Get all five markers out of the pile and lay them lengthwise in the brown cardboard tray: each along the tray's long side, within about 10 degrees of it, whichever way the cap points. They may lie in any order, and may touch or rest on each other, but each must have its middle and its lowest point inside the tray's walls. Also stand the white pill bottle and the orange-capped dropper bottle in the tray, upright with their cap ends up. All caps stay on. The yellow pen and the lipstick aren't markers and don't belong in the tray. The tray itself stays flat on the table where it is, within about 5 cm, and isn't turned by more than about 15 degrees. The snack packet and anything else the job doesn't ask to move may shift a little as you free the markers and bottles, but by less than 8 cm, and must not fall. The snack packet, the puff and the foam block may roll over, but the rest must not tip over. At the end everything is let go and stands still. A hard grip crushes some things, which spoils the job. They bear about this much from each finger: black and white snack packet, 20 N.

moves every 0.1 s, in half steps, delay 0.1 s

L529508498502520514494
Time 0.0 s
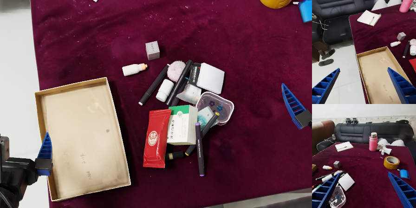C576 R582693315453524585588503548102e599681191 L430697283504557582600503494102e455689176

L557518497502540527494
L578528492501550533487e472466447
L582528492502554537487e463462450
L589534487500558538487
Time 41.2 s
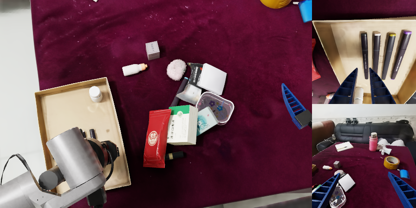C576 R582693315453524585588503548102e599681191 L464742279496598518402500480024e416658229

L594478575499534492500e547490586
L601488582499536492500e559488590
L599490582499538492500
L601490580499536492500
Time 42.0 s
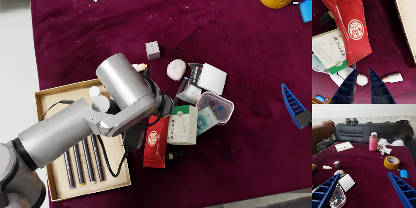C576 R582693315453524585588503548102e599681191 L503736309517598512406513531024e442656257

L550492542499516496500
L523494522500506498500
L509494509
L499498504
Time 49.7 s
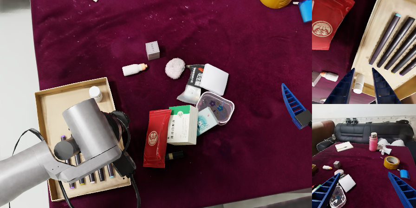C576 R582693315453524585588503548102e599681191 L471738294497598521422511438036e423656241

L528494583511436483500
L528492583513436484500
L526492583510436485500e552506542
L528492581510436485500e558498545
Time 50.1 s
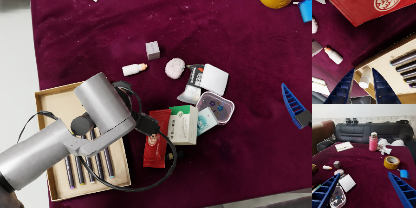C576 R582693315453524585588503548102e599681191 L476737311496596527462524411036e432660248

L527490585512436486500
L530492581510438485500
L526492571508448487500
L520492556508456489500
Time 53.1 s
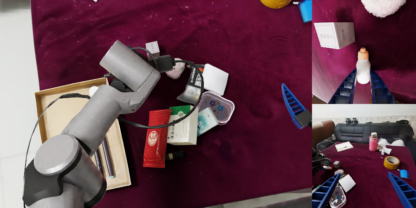C576 R582693315453524585588503548102e599681191 L482754339491594532523534409026e464663260

L499438504
L499422506
L501430508
L503444507
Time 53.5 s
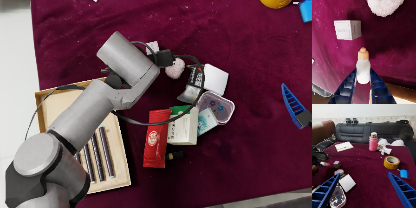C576 R582693315453524585588503548102e599681191 L481742339491594532523533409026e458660261

L502472502
L501488504
L502496502
L502496502
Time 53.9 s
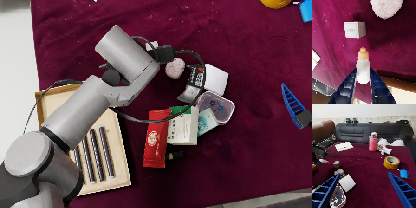C576 R582693315453524585588503548102e599681191 L482738339491594533523534409026e456658261

L502496502
L502496502
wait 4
L474490484494506499500
L449478466490512498500
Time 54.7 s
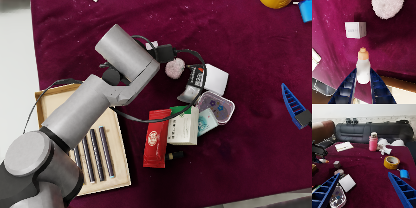C576 R582693315453524585588503548102e599681191 L481737339492594532522533408026e454657261

L413474448484518500500
L399476434480526499500
L387484430478526497500
L386496426478526497500
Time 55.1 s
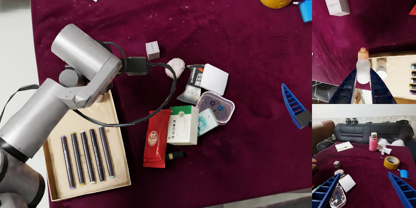C576 R582693315453524585588503548102e599681191 L464731328498598521507521402026e438654255

L386512426478526499500
L388524426478524499500e451478466
L402546437480520499500e471488477
L411564446482518501500
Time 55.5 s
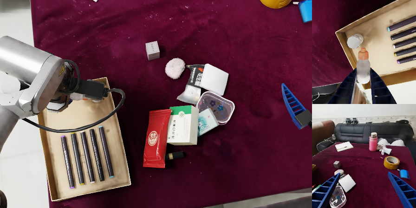C576 R582693315453524585588503548102e599681191 L442734313503600506487506401026e426651248

L455574467490508500500
L484576485
L503556494
L497536493
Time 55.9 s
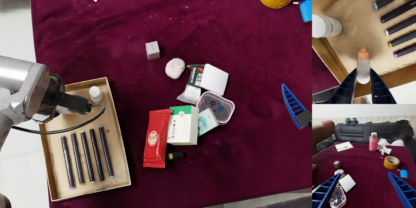C576 R582693315453524585588503548102e599681191 L434747308503600500481501402026e427654247

L497518495498500500514
L497512495498500500513
L499506496500500500508
L500504498
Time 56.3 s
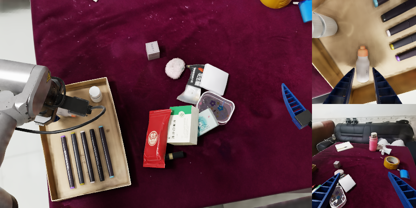C576 R582693315453524585588503548102e599681191 L434750308503600499481500402038e429656248

L498504498
L496504497
L498504498
L500504498
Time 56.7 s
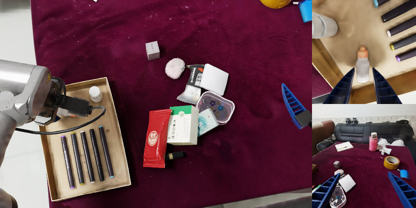C576 R582693315453524585588503548102e599681191 L434750308503600500481500402038e429656247

hold
hold
L504484499502500512500
L510466498505500523500
L523462497506504537500
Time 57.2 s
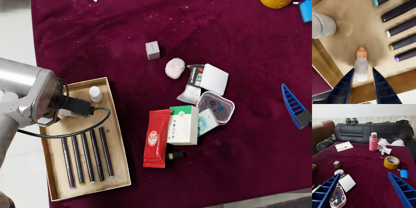C576 R582693315453524585588503548102e599681191 L434749307497600500483500402038e428655247

L527468496508504552500
L535474497509506548500
L533476499508506542500e542486541
L516486500505502523500e526484528
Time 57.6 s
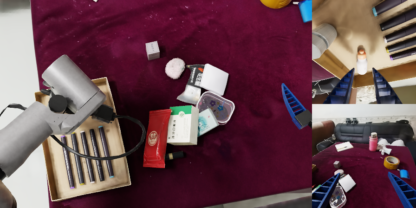C576 R582693315453524585588503548102e599681191 L439743306464593506483500402038e431654251

L505492505501504508500
L496496501
hold
hold
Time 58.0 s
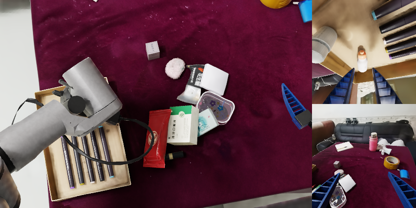C576 R582693315453524585588503548102e599681191 L440742306458591507481499402038e434652254

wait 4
L491518505
L482538509
L481540505
L486532500e505498505
L490522500e503492507
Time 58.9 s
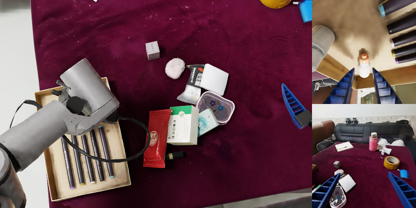C576 R582693315453524585588503548102e599681191 L438748308458590507481499402038e436654254

L490516502
L496510501
L498508500
L498504500500502498494
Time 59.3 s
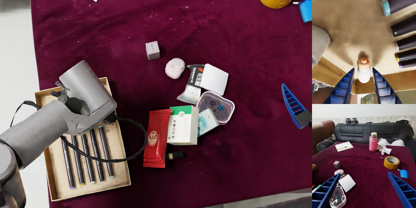C576 R582693315453524585588503548102e599681191 L436750308458590508481500402038e437654255

L498504498500502498494e498492502
L498502498500500500487e499492504
L498498500500500500487
L500500500500500500487
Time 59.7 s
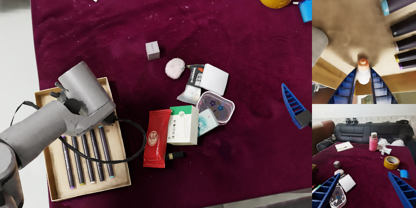C576 R582693315453524585588503548102e599681191 L436751308458591508481500402027e437653255

L500500500500500500487
L500502498500500500494
L500502498500500500494
L508484499500500500494
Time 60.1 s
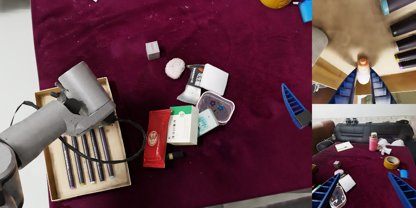C576 R582693315453524585588503548102e599681191 L436751308458590508481500402026e436653255

L514468498500500500504
L522446499
L529432496
L528440500e496448516
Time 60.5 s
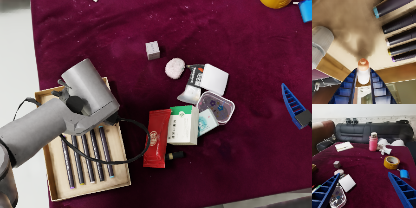C576 R582693315453524585588503548102e599681191 L439743307458590507481499402026e435649256

L520456501e502450516
L506476503
L500492502
hold
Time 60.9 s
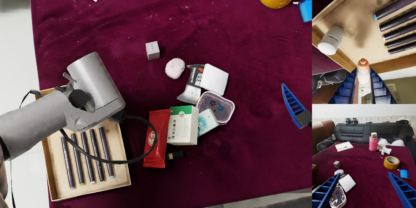C576 R582693315453524585588503548102e599681191 L443736307459591508480500402026e434642258

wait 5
L501500504515484484500
L503502509529468466500
L498502510535462459500
L501502508535460459500
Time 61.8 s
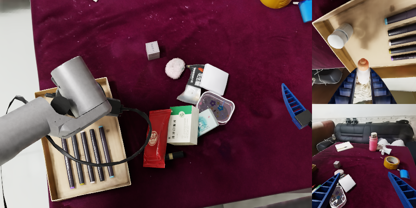C576 R582693315453524585588503548102e599681191 L444736308474595518502519402026e426641251

L501502508535460459500
L501504508535462459500
L499504506535462459500
L499504506535462459500
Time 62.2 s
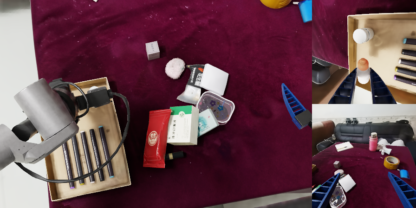C576 R582693315453524585588503548102e599681191 L444736311495592539539538416026e415642237

L499504506535462459500
L499504504535460459500
L499504504535460459500
L499506504535462459500
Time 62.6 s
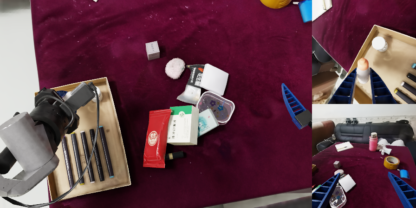C576 R582693315453524585588503548102e599681191 L444736314506578563572540444026e410650222

L502506502535462459500
L500508502533460458500
L495508503533460458500e601656370
L490506502535456457500
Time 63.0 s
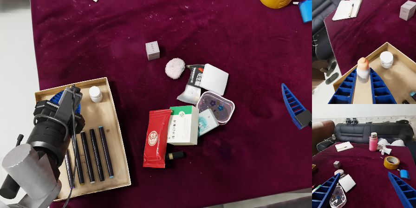C576 R582693315453524585588503548102e599681191 L446735316508559580591529470026e417666206

L480510499536452453500
L480516499533454456500
L486538498518472472500
L490560497506486487500
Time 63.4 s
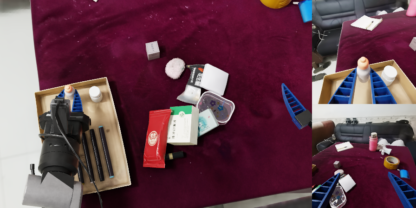C576 R582693315453524585588503548102e599681191 L445737318498537593600503501026e446690190

L490550498
L498530502
L496512501
L496504499
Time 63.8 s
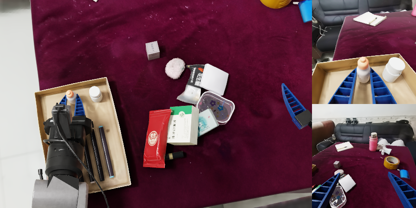C576 R582693315453524585588503548102e599681191 L444746317495536593600499505026e452693192

hold
hold
hold
hold
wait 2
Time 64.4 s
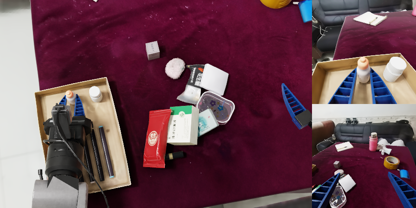C576 R582693315453524585588503548102e599681191 L443746317495536593600499505026e452693192

hold
L500500500500500500516
L500500500500500500516
L500500500500500500510
hold
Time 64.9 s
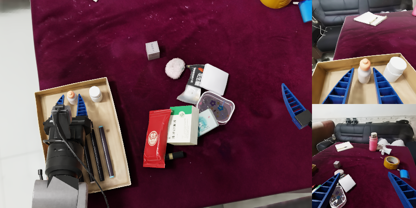C576 R582693315453524585588503548102e599681191 L443746317495536593600500505040e452693192

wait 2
L502482486
L503462470
L499434465
L497414469
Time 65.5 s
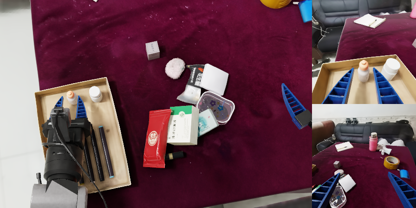C576 R582693315453524585588503548102e599681191 L444740314495536593600500505040e451691187

L482404461
L463410448e479470436
L447420437e474458431
L438426432
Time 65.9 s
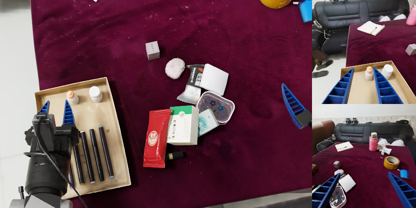C576 R582693315453524585588503548102e599681191 L439721305496536593600500505040e445685175

L436434431
L439436434
L455450451
L469468465
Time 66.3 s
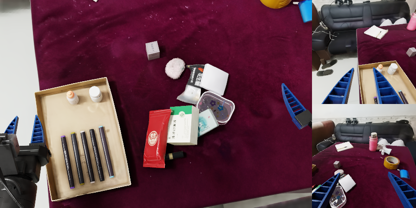C576 R582693315453524585588503548102e599681191 L427707293495536593600499506040e436672163

L487486482
L497496493
hold
hold
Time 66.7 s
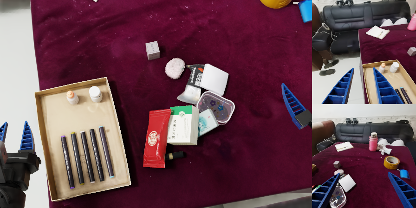C576 R582693315453524585588503548102e599681191 L424704290495536593600500505040e433666160

hold
hold
hold
hold
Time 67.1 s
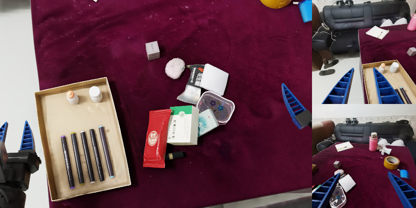C576 R582693315453524585588503548102e599681191 L424704290495536593600500505040e433666160

hold
hold
hold
hold
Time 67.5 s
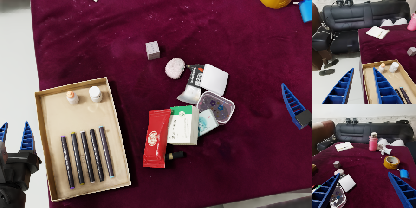C576 R582693315453524585588503548102e599681191 L424704289495536593600500505040e433666160

hold
hold
hold
hold
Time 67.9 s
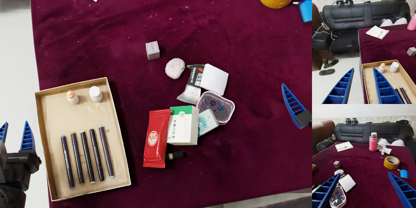C576 R582693315453524585588503548102e599681191 L424704289495536593600500505040e433666160

done
